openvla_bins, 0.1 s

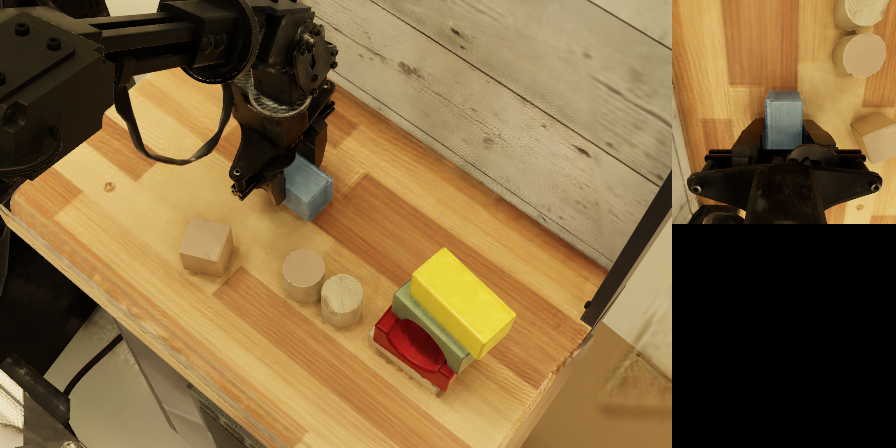R -35 -40 686, -1 47 88, -64 67 -37, 29. Camera 615, 0 -46 -89

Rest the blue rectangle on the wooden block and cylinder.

127 127 123 127 128 128 86
